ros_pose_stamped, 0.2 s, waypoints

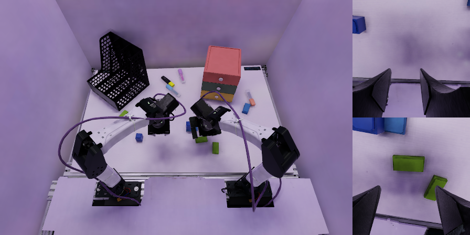R 242 -106 81, 35 10 -93, 19 -98 -3, 82. L 223 104 144, 33 3 -94, 3 -100 -2, 43. Camera -185 8 952, 52 2 -86, 0 -100 -2
right_pose: {position: {x: 0.2416, y: -0.1056, z: 0.0809}, orientation: {x: -0.978, y: -0.090, z: -0.183, w: 0.033}}
right_gripper: {position: 0.0824}
left_pose: {position: {x: 0.2227, y: 0.1035, z: 0.1436}, orientation: {x: -0.986, y: -0.011, z: -0.167, w: 0.013}}
left_gripper: {position: 0.0432}

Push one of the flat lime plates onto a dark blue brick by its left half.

right_pose: {position: {x: 0.2420, y: -0.1060, z: 0.0791}, orientation: {x: -0.981, y: -0.081, z: -0.173, w: 0.016}}
left_pose: {position: {x: 0.2188, y: 0.1105, z: 0.1476}, orientation: {x: -0.986, y: -0.009, z: -0.165, w: 0.004}}
left_gripper: {position: 0.0434}
